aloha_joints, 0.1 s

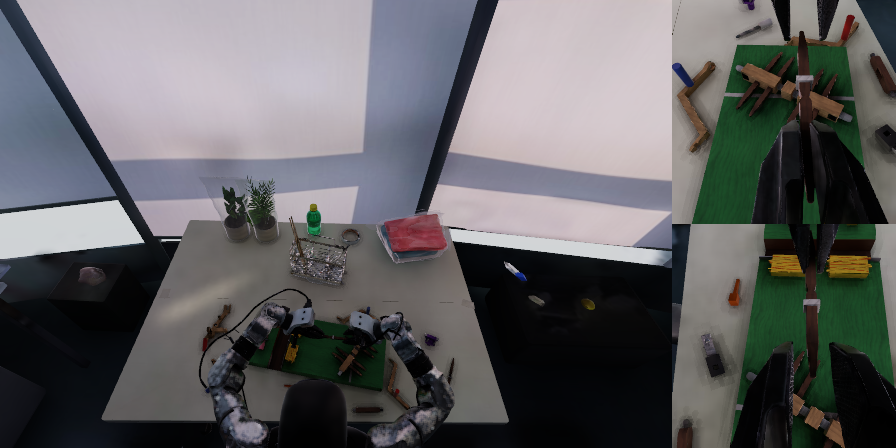R joints -53 -57 28 -5 35 42 69, 297 -69 163, 8 78 -62, 99 -11 -1, 20. L joints -63 44 -41 16 -34 23 -73, 307 7 155, -9 -86 -50, -99 11 -1, 6. Camera -104 -17 1073, 69 -1 -73, 2 -100 3
[-1.100, 0.763, -0.718, 0.284, -0.594, 0.398, -1.279, 0.08, -0.923, -1.001, 0.490, -0.088, 0.615, 0.727, 1.208, 0.24]

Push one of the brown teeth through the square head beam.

[-1.100, 0.763, -0.718, 0.284, -0.594, 0.398, -1.279, 0.00, -0.927, -0.974, 0.510, -0.102, 0.600, 0.746, 1.173, 0.24]
